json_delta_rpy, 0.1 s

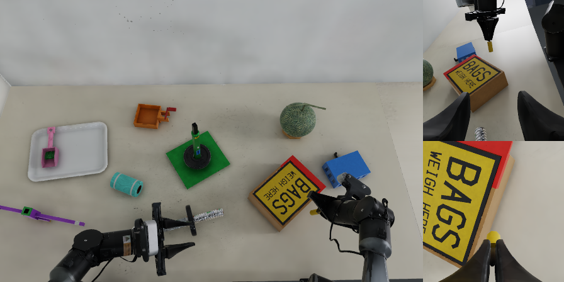R 208 -323 143, 26 16 -95, -50 -82 -28, 5. L 135 47 236, 16 -95 -28, -96 -8 -29, 43. Camera -2 -7 1046, 43 -1 -90, -2 -100 0

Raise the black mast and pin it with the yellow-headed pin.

{"right": {"position": {"x": -1.5, "y": 14.3, "z": 4.1}, "rotation": {"roll": 1.9, "pitch": -0.8, "yaw": 0.5}, "grip": 0.00}, "left": {"grip": 0.40}}
